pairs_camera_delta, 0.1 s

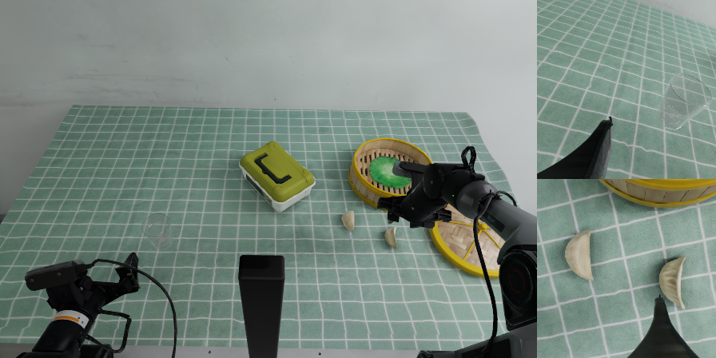R 301 92 775, 0 42 91, 98 19 -9, 43. L -310 166 658, -2 -44 90, 97 -22 -9, 100. Camera 739, 1 -65 -76

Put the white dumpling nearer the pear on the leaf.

R: position x=+0 y=+6 z=+1 rotation rx=-0.9 ry=+0.0 rz=+0.1 grip=+1 | L: position x=+0 y=+0 z=+0
